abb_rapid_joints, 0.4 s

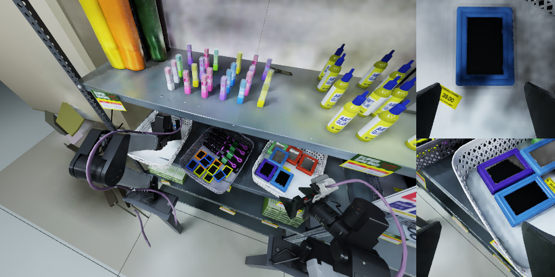R joints -3 12 21 -38 -41 -20, 166 -215 135, 69 63 -36, 68 -74 0, 87. L joints 7 74 24 14 -16 -12, 315 391 47, 73 38 -57, 46 -89 0, 87. Camera -120 1 700, 58 22 -79, 35 -94 0
T_ROB_R: MoveAbsJ [-3.1,11.8,20.8,-37.8,-41.5,-20.2], vmax, fine, tool0;
T_ROB_R: g_MoveTo 86.5;
T_ROB_L: MoveAbsJ [7.1,74.3,23.7,14.3,-16.3,-11.6], vmax, fine, tool0;
T_ROB_L: g_MoveTo 87.0;

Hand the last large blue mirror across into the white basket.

T_ROB_R: MoveAbsJ [-1.8,11.5,21.6,-38.1,-43.1,-19.9], vmax, fine, tool0;
T_ROB_R: g_MoveTo 87.0;
T_ROB_L: MoveAbsJ [10.6,84.8,23.6,25.4,-9.7,-6.9], vmax, fine, tool0;
